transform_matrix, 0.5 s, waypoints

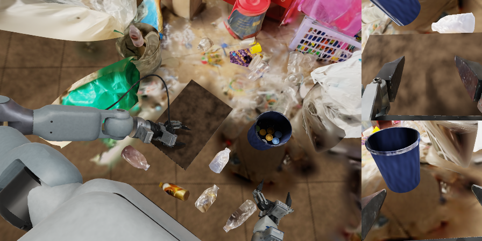R 377 -264 218, 89 13 -44, 14 -99 0, 101. L 336 118 203, 46 -63 -62, -88 -22 -43, 60. Camera 141 6 1193, 23 17 -96, 59 -81 0
right matrix: 0.435 0.140 0.890 0.377 0.060 -0.990 0.127 -0.264 0.899 -0.002 -0.439 0.218; gripper: 0.101
left matrix: -0.139 -0.875 0.463 0.336 -0.742 -0.218 -0.634 0.118 0.656 -0.432 -0.619 0.203; gripper: 0.060

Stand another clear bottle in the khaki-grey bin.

right matrix: 0.436 0.139 0.889 0.377 0.059 -0.990 0.126 -0.264 0.898 -0.002 -0.440 0.218
left matrix: -0.610 -0.784 0.113 0.268 -0.629 0.393 -0.671 -0.009 0.482 -0.480 -0.733 0.178
